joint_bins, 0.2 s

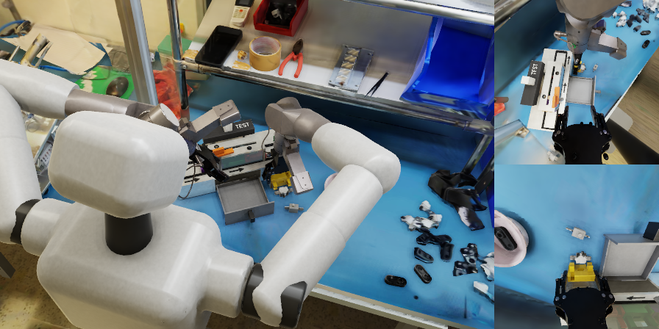R joints 97 22 -122 -70 -60 -62 12, 498 -129 32, 7 5 -100, -56 83 0, 64. L joints -109 38 106 -124 -137 36 44, 369 -1 176, 36 -39 -85, -74 -67 -1, 54. Camera -310 -292 1108, 60 19 -78, 31 -95 0

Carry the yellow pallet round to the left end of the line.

129 127 128 129 129 127 129 190 128 128 128 128 128 128 128 198
